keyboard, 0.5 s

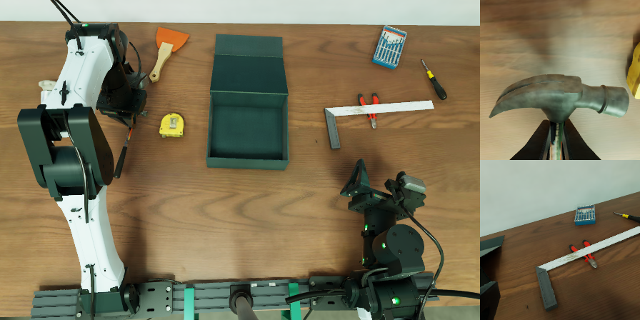R 309 613 184, 18 17 97, 95 23 -21, 93. L -244 727 340, 1 97 -23, 99 -4 -15, 8. Camera 785, 3 95 32, 100 -4 0

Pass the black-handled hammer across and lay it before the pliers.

R> a9 f1 e1 j11 x9 L> d53 r32 s31 i4 q10 l8 x8
